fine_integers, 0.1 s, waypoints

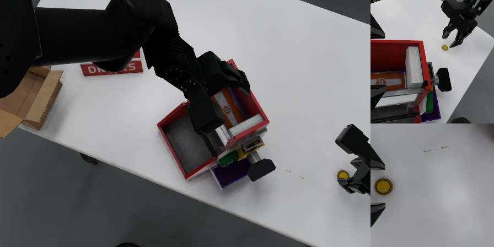R 512 -220 53, 5 21 -98, 97 -24 0, 48. L 497 99 243, 12 -59 -80, -69 54 -49, 67. Camera 217 66 1075, 23 11 -97, 42 -91 0
51226,-21972,5253,-23660,-18463,-2572,4813,49698,9903,24264,11150,-26382,9342,6663

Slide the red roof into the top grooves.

51293,-21903,5310,-23670,-18421,-2591,4736,48850,11714,26264,11203,-26266,9432,6695
